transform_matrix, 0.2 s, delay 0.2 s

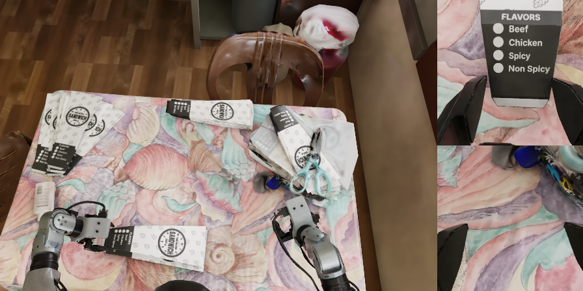R 332 -220 108, 57 25 -79, 40 -92 -1, 81. L 243 272 77, -1 -54 -84, -100 0 1, 57. Camera 71 -39 1061, 44 3 -90, 8 -100 1
right matrix: 0.723 0.397 0.565 0.332 0.309 -0.918 0.249 -0.220 0.617 -0.005 -0.787 0.108; gripper: 0.081
left matrix: 0.008 -1.000 -0.005 0.243 -0.842 -0.004 -0.539 0.272 0.539 0.008 -0.842 0.077; gripper: 0.057

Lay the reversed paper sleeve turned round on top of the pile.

right matrix: 0.723 0.397 0.566 0.332 0.308 -0.918 0.249 -0.221 0.618 -0.006 -0.786 0.108
left matrix: -0.001 -1.000 -0.026 0.236 -0.913 0.012 -0.407 0.278 0.407 0.024 -0.913 0.039; gripper: 0.042
